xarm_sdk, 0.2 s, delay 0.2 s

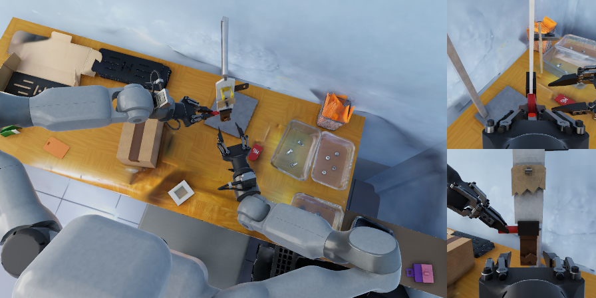R 503 -60 172, 81 54 -23, 55 -83 1, 57. L 521 1 203, 41 -62 -67, -84 -54 -1, 13. Camera 123 -169 1282, 26 9 -96, 31 -95 0
right.set_servo_cartesian([503.5, -60.2, 172.2, 178.5, -76.6, 35.0])
right.set_gripper_position(541)
left.set_servo_cartesian([521.0, 0.9, 202.6, -179.1, -48.1, -57.8])
left.set_gripper_position(128)

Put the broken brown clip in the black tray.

right.set_servo_cartesian([517.7, -54.6, 170.3, 179.3, -78.0, 33.2])
right.set_gripper_position(531)
left.set_servo_cartesian([520.3, 1.1, 202.6, -179.0, -47.9, -58.0])
left.set_gripper_position(0)
